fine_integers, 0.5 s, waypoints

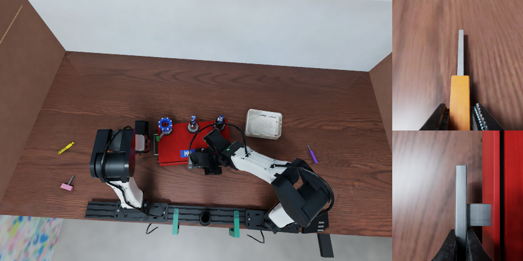R 192 29 42, -7 47 -88, 99 16 1, 8. L 244 415 14, 4 83 -56, 100 -5 -1, 13. Camera -15 52 931, 38 1 -92, 7 -100 1
19198,2878,4229,-17747,-20848,-4534,819,24428,41456,1357,-16849,-15880,-8827,1319

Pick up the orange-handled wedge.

15970,2185,4756,-17855,-20839,-4643,0,25844,41454,3499,-16821,-16317,-9304,0
